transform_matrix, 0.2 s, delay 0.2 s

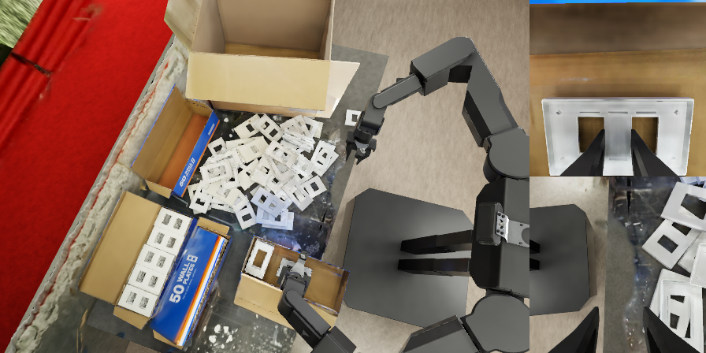R 345 -225 134, 5 57 -82, 100 -10 -1, 36. L 452 212 26, -4 -24 -97, -99 14 0, 22. Camera 554 203 1263, 7 -25 -97, -97 -25 -1
right matrix: 0.085 0.995 0.049 0.345 0.817 -0.098 0.568 -0.225 0.570 -0.009 -0.821 0.134; gripper: 0.036
left matrix: -0.131 -0.991 -0.037 0.452 -0.960 0.136 -0.245 0.212 0.248 0.004 -0.969 0.026; gripper: 0.022

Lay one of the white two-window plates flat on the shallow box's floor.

right matrix: 0.085 0.995 0.049 0.345 0.817 -0.098 0.569 -0.225 0.571 -0.009 -0.821 0.134; gripper: 0.035
left matrix: -0.122 -0.992 -0.027 0.456 -0.959 0.124 -0.255 0.210 0.256 -0.005 -0.967 0.019; gripper: 0.012
